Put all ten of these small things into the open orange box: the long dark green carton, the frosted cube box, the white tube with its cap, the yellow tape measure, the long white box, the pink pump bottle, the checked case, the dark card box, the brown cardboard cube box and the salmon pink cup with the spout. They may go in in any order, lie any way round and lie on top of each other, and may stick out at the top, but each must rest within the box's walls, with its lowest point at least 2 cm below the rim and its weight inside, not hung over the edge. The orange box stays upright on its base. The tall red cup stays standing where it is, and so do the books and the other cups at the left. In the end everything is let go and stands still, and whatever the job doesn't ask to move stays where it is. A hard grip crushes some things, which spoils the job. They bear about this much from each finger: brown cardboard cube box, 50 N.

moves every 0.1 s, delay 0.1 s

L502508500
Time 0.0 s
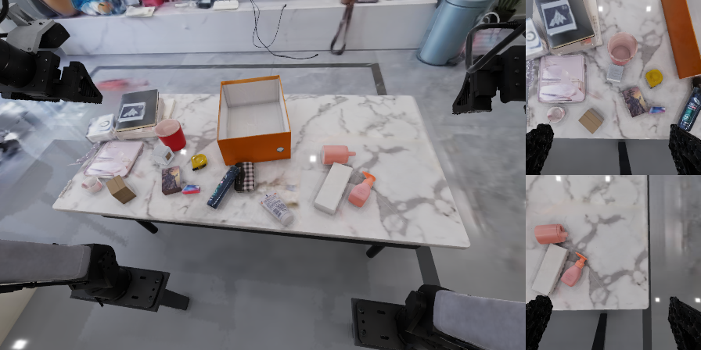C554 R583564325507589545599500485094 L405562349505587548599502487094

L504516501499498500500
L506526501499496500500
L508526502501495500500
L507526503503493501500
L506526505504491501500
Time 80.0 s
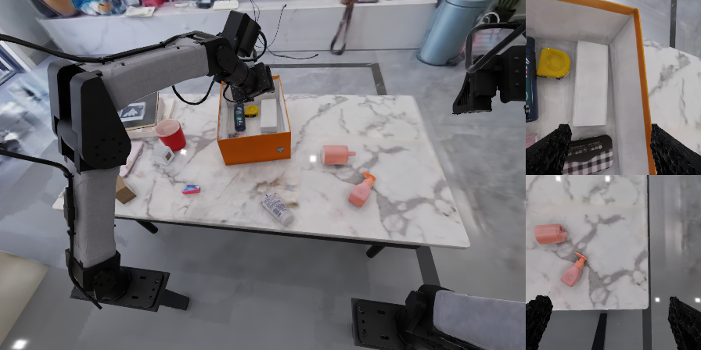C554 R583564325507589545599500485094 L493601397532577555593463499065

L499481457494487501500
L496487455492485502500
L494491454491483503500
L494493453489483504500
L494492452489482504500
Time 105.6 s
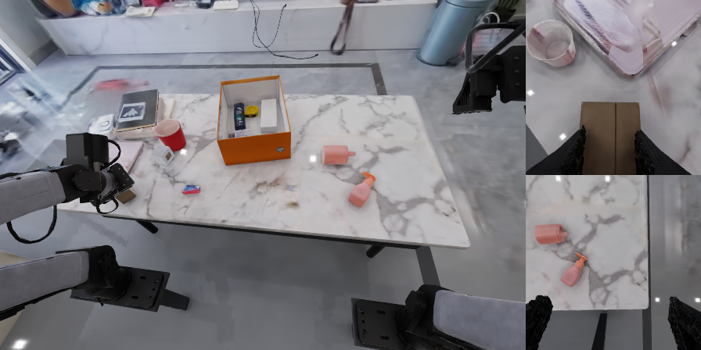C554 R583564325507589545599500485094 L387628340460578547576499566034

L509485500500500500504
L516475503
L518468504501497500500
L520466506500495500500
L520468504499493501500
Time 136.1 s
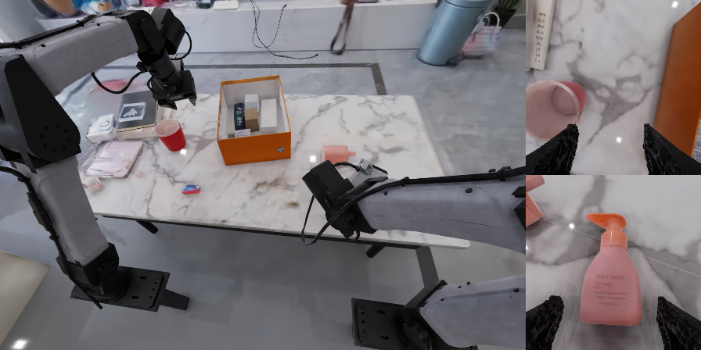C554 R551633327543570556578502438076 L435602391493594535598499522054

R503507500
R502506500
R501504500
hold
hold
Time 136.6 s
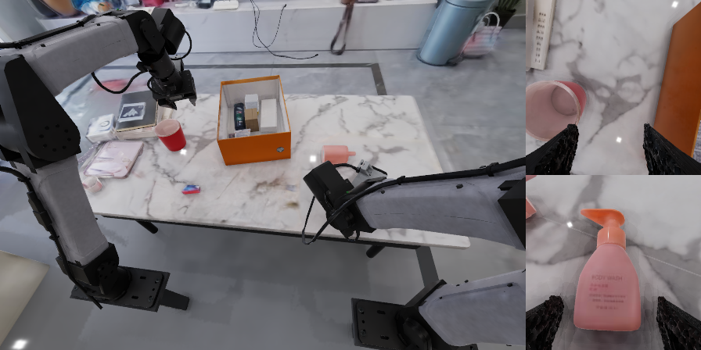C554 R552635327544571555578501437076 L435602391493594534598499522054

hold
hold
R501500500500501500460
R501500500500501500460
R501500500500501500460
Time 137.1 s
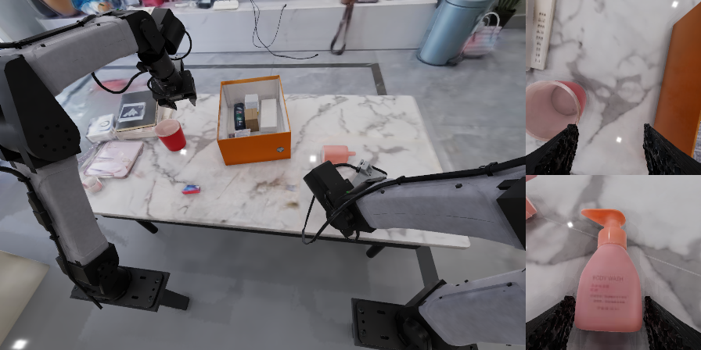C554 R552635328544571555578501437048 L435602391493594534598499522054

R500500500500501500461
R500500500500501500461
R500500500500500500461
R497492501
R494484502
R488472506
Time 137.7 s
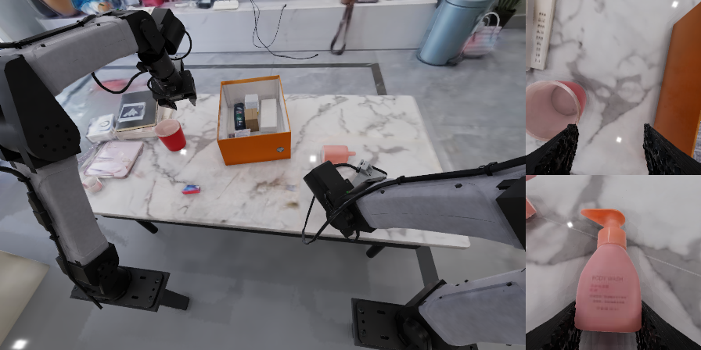C554 R552635327544571555578500437040 L435602391493594534598499522054

R484461510
R479454513
R478452512
R478454512
R479455513
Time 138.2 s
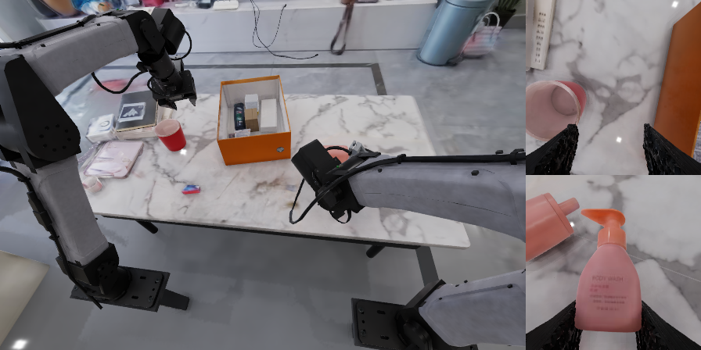C554 R546623333543572555578501437040 L435602391493594534598499522054

R480459514500499498490
R480464515499498496490
R480468516498495495490
R478468518498493495490
R477468521499490495490
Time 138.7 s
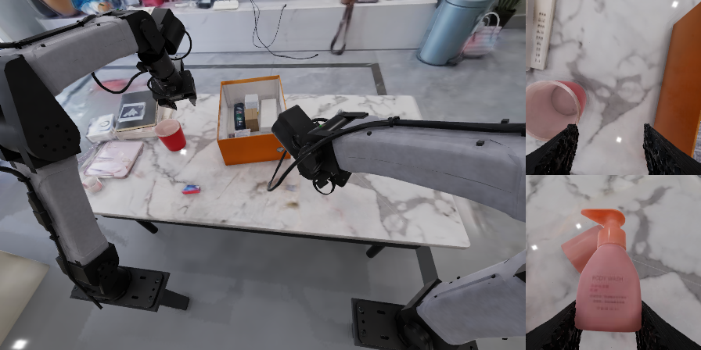C554 R537610341541572556578503438040 L435602391493594534598499522054

R475469523499488495490
R473472524498486495490
R472474525498485495490
R470475527498484495490
R470477528498484495490
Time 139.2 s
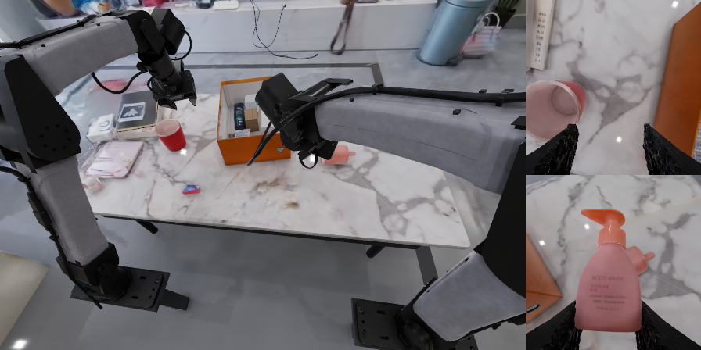C554 R528601352537571560585500448040 L435602391493594534598499522054

R469478530498483495490
R469480530498483496490
R469481531499483496490
R469483532499483496490
R470486533499483496490
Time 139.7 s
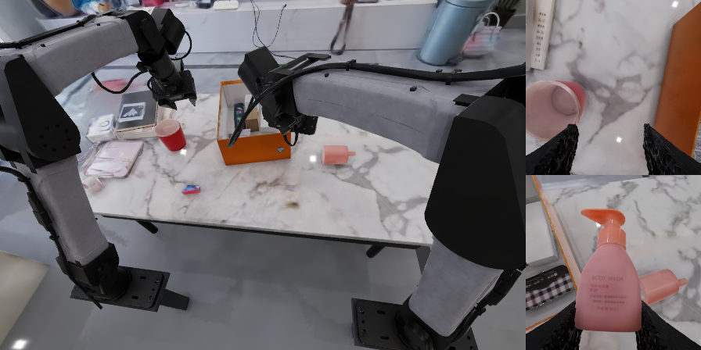C554 R516596364529571564593495464040 L435602391493594534598499522054

R470487534500483496490
R472490535500484497490
R471491536501485497490
R471493537501485498490
R471496537502486498490
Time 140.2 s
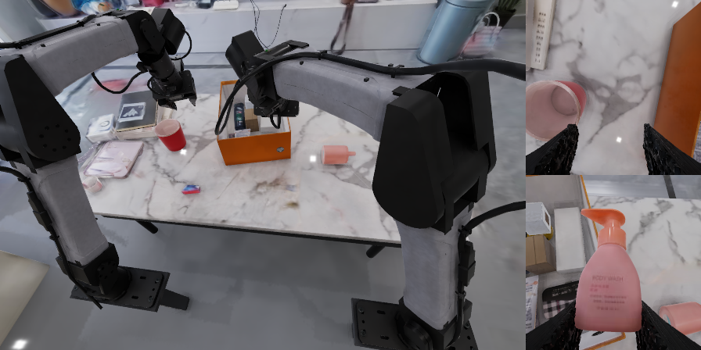C554 R506596378520571567598490481040 L435602391493594534598499522054

R472500536502487499490
R473504535502488499490
R475509534502490500490
R477513532502492500490
R483519526502494501490
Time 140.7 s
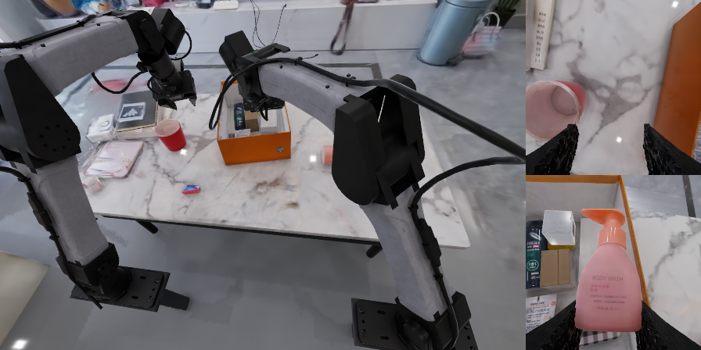C554 R497603391514572568599487493040 L435602391493594534598499522054

R487524521503496501490
R491525516504497502490
R492522516505498503490
R493519514505498503490
R492515514505498503490
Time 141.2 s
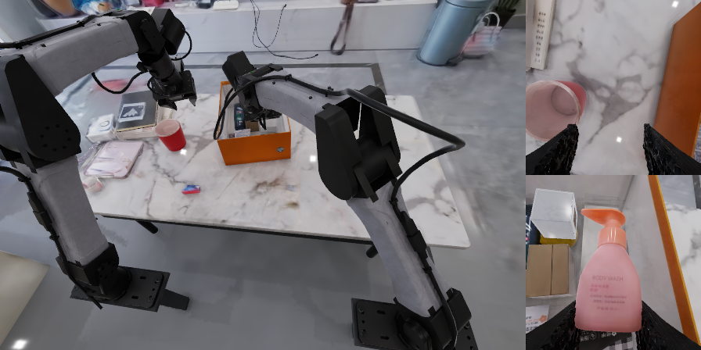C554 R495615395514573567599485496040 L435602391493594534598499522054

R492512512506498503490
R492509512506498504490
R493508511505498503490
R492501511505498503490
R493500511505498503490
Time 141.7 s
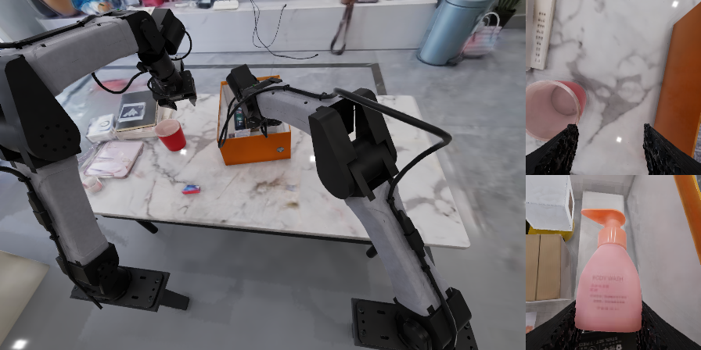C554 R495622396513573567599485496040 L435602391493594534598499522054

R493502509505498503490
R493504509504499503490
R494506508504499503490
R494504509504499503490
R494500509504499503490
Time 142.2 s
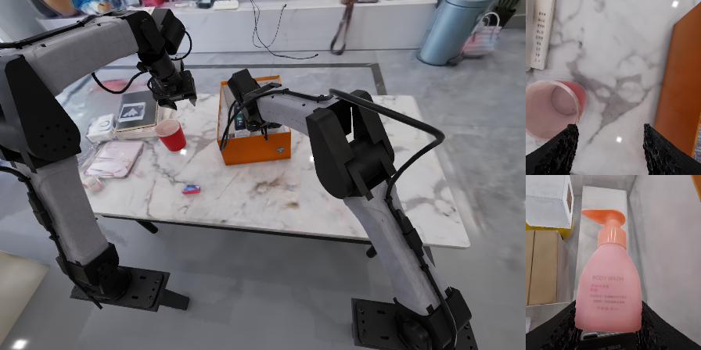C554 R495625397513572568599485496040 L435602391493594534598499522054

R493498509504499503490
R493497508504498503490
R493495508504498503490
R493494508504498503490
R494494507504499503490
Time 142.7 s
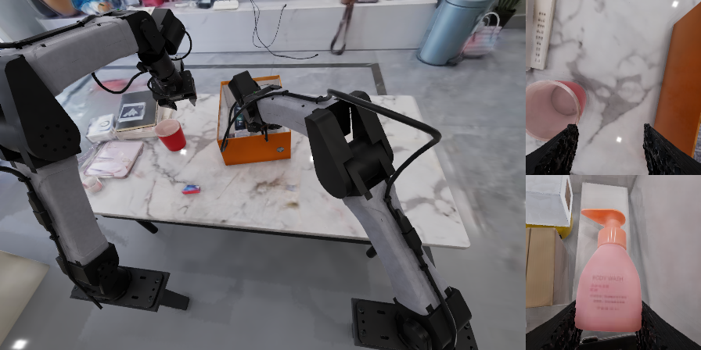C554 R495627397513572568599486497040 L435602391493594534598499522054

R494495506504499502490
R496496505503499502490
R497498503
hold
hold
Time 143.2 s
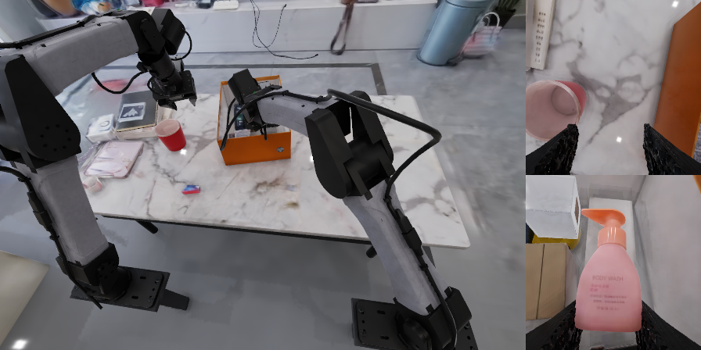C554 R493625399510570571599489497040 L435602391493594534598499522054

hold
R501502499
R501502499
hold
hold
hold
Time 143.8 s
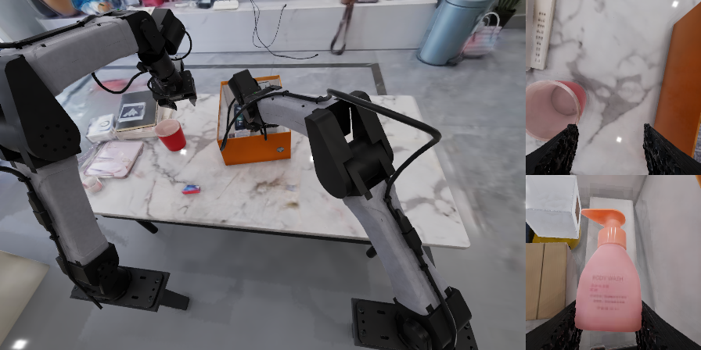C554 R493625399510570571599489497040 L435602391493594534598499522054

R500500499500500500515
R500500499500500500515
R500500500500500500514
hold
hold
hold
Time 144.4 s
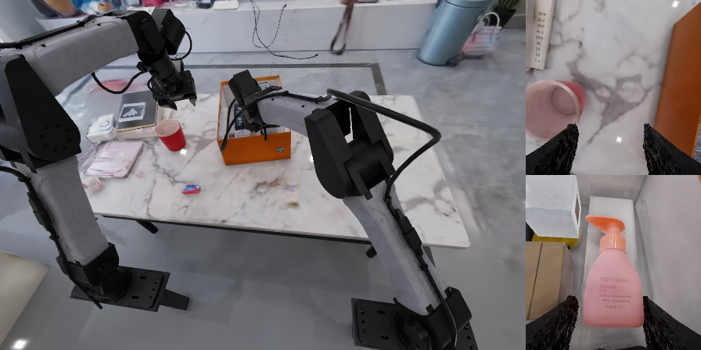C554 R493626399510570571599489497053 L435602391493594534598499522054

R500490498
R499482497
R499470495
R499458494
R497445493500499500500
R497436491501498501500
R497432489500493501500
R499431486499489501500
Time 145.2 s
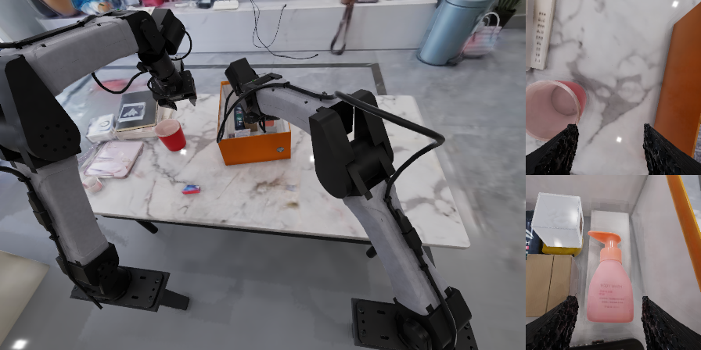C554 R493618399510571570599488498053 L435602391493594534598499522054

R498427485499484501500
R499423485499482502500
R507425482499480502500
R512429478498478502500
R520441471497475502500
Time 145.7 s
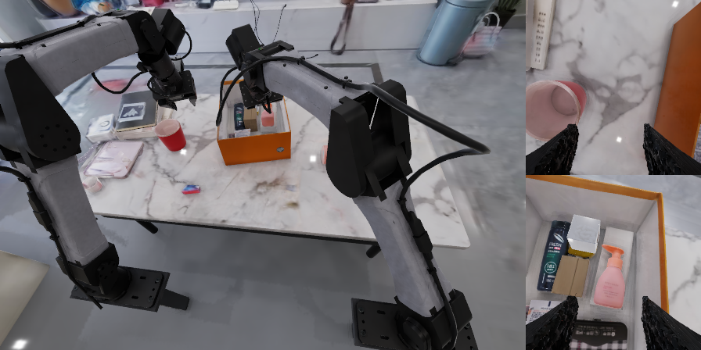C554 R493601396497573568598488516053 L435602391493594534598499522054

R525454467496473501500
R527472464495472500500
R525480467496471501500
R522487468497469501500
R519488470499468502500
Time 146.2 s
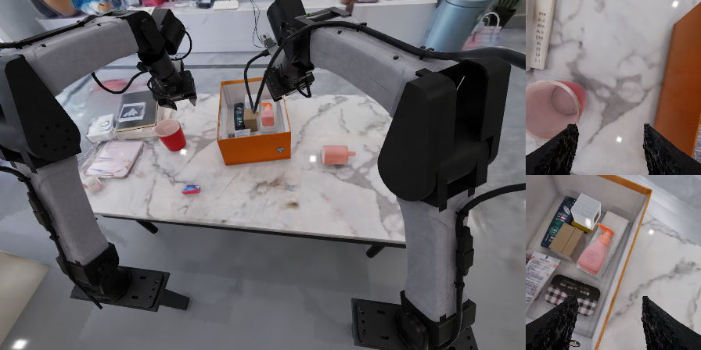C554 R507593387481580558590490543053 L435602391493594534598499522054

R517488472500468503500
R516488474501468503500
R515490474501468503534
R516494471500468503534
R517499467498467502517
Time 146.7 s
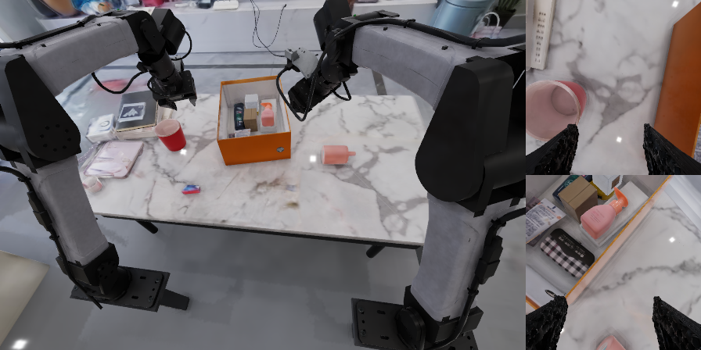C554 R519598381465583544571493570078 L435602391493594534598499522054

R517502464498467501500
R517506464497468501500
R516512463496469501500
R516516463495470501500
R516522464493471500500
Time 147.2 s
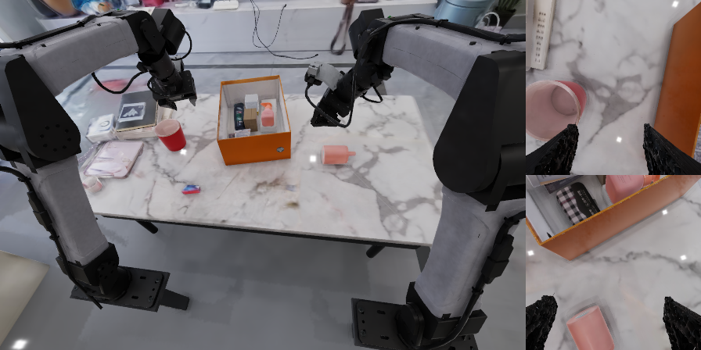C554 R531603375456584530544492589086 L435602391493594534598499522054

R515528465492473500500
R512530467491477501500
R507524470491481502500
R504519472492485503500
R501515474492488504500
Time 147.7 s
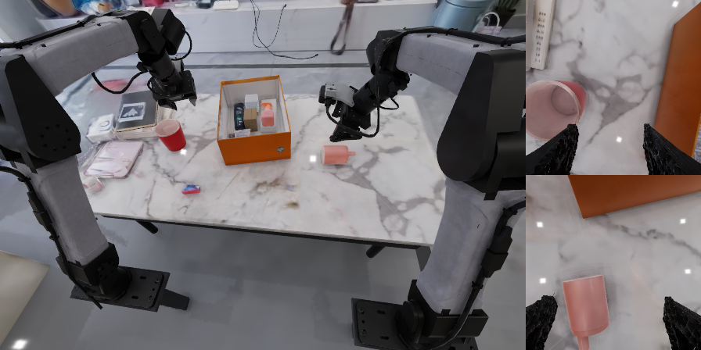C554 R540613369454587517520491598086 L435602391493594534598499522054

R500514476492490504500
R499512477491492504500
R497509479491494504500
R496508479491496505500
R496508479491496505500
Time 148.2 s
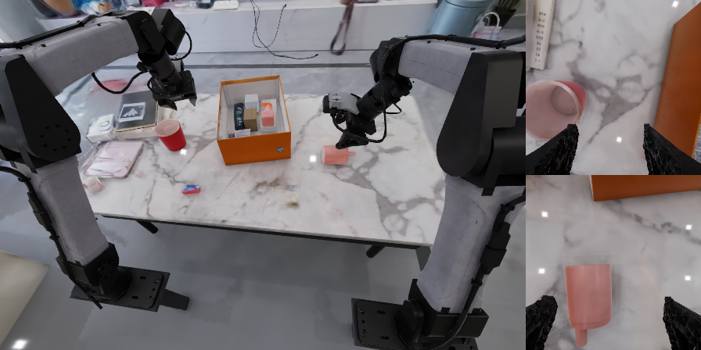C554 R543617368454588513510491599086 L435602391493594534598499522054

R497510479490497505500
R496510480491497505500
R496510480490497505500
R494507481491498505500
R494503483492498505500
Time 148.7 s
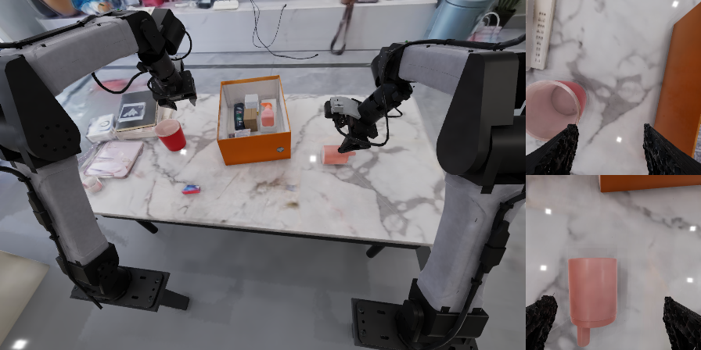C554 R544620366454588510507492599086 L435602391493594534598499522054

R493501483492499505500
R493500483492499505500
R493500483492500505500
R493500483492500505500
R494501484492500504500
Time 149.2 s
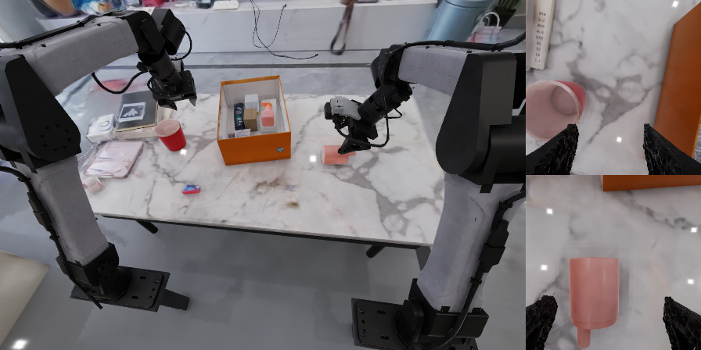C554 R544620366454588509506493600086 L435602391493594534598499522054

R495500487493500503500
R497500491495500502500
R498500495497500501500
R499500498
hold
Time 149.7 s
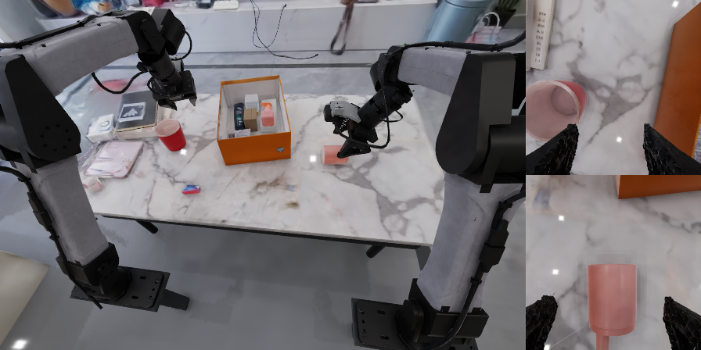C554 R542620362451587503506500600086 L435602391493594534598499522054

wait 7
R500499502
R498508503
R496516505501499500500
R495523505
R495525504
R494522503
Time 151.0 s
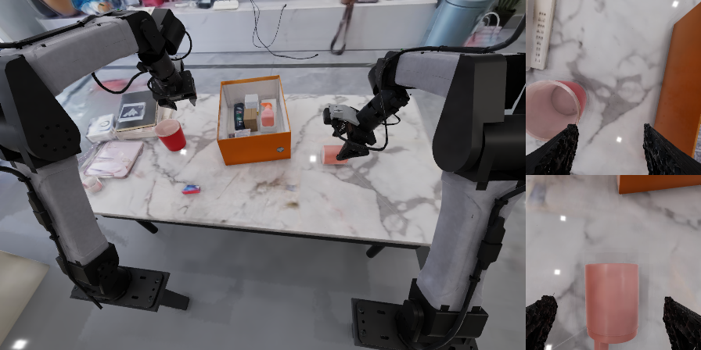C554 R542624362451587502506501600086 L435602391493594534598499522054

R493516504
R493513505503499500500
R492513504
R492513503
R493512502
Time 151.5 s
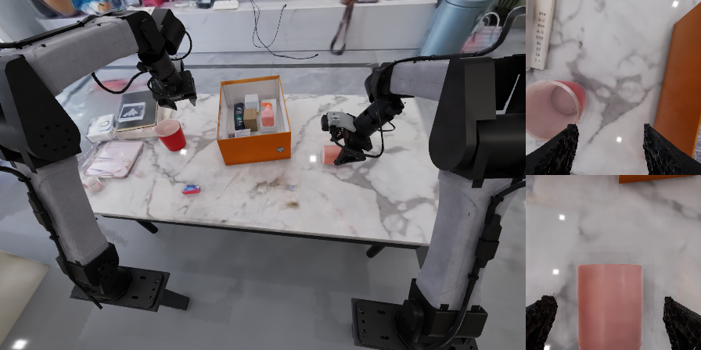C554 R542629363451587502505500600086 L435602391493594534598499522054

R493512501
R493512501
R493510501
R493508501
R494506501
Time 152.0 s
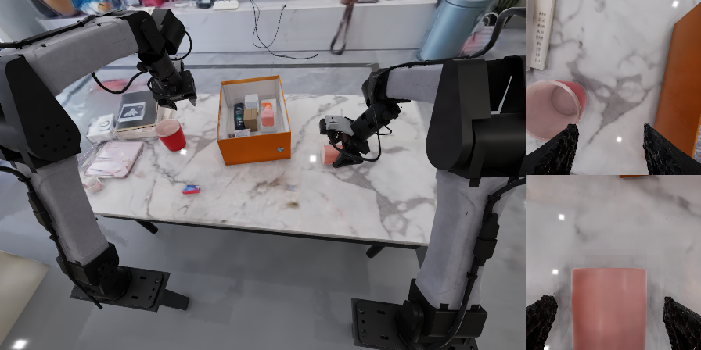C554 R541632363451587502505500600086 L435602391493594534598499522054

R495505501
R495505500
R495505500
R495504500
R497502501
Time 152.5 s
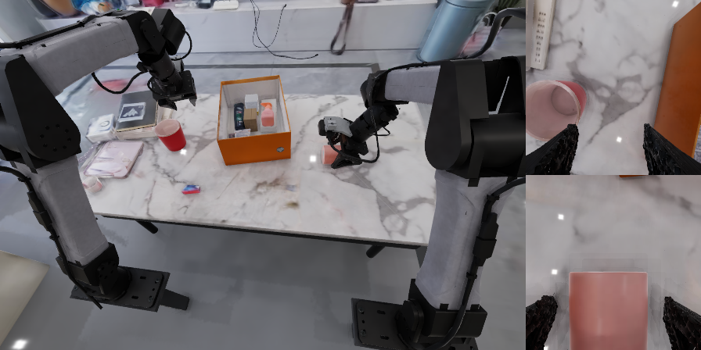C554 R540633363451587503505500600086 L435602391493594534598499522054

hold
hold
hold
hold
hold
R500500499499500500460
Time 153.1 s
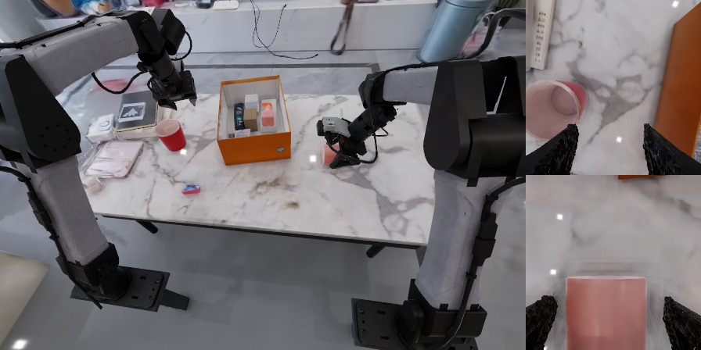C554 R540633363451587503505499600086 L435602391493594534598499522054

R500500499499500500460
R500500499500500500460
R500499499500500500460
R500499499500500500460
R500499499500500500460
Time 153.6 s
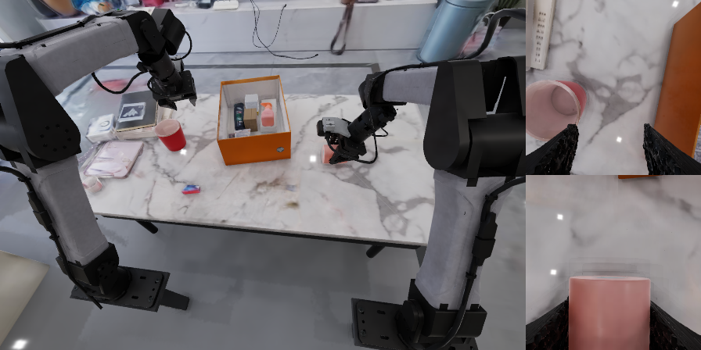C554 R540633363451587503505499600052 L435602391493594534598499522054

R500491502500502500490
R500482505500504500490
R498470509500508500490
R496459514501511500490
R493448518502515500490
R490442519503517500490
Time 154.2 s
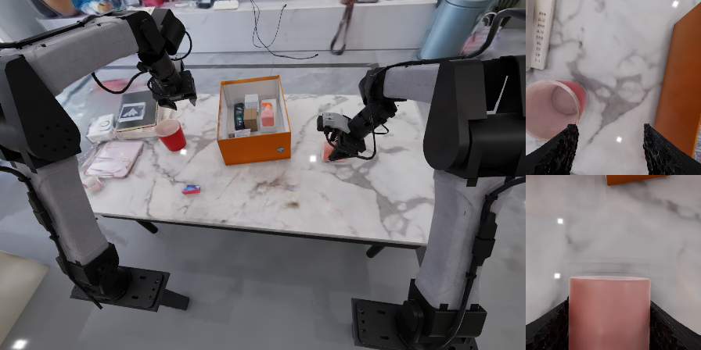C554 R539630365451587504513502599052 L435602391493594534598499522054

R488437520504520500490
R488431521506522499490
R487430523507524499490
R487431523508526499490
R486433524508527499490
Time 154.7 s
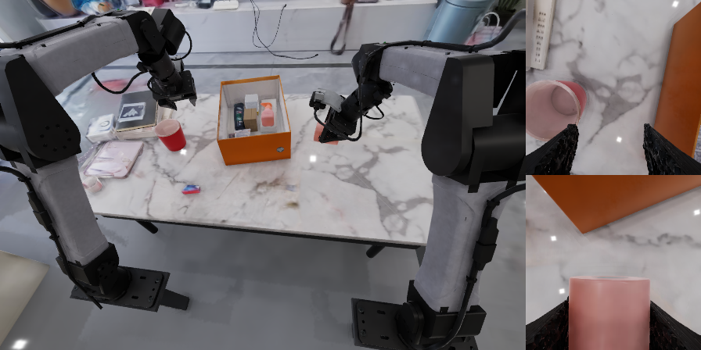C554 R533617371451586514535504594052 L435602391493594534598499522054

R486434526510529499490
R484434528511530499490
R483433529512531500490
R480432532513531500490
R478432533514532500490
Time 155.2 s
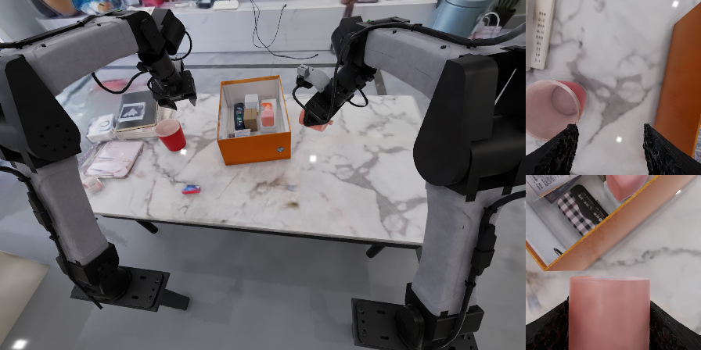C554 R523606375459588526562506579052 L435602391493594534598499522054

R475439531513532500490
R474451528509533501490
R473470523506533501490
R473486521503533500490
R475500516501532499490
